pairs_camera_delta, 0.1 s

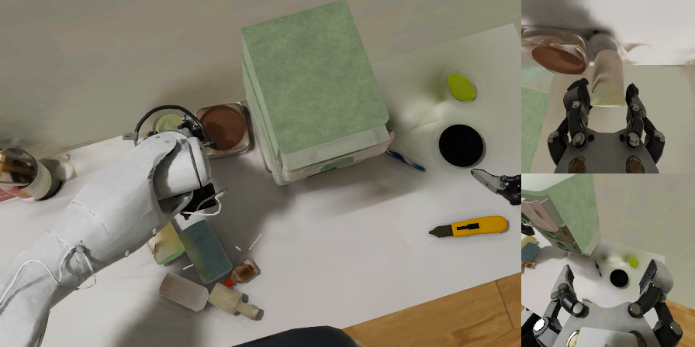R 369 -46 1016, -60 -65 46, 78 -61 16, 120. L -159 -70 1175, -13 -25 96, -96 28 -5, 62. Camera 1213, 0 -23 -97

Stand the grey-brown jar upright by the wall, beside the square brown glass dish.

L: position x=-8 y=-8 z=+8 rotation rx=+0.4 ry=-1.0 rz=-0.1 grip=-40
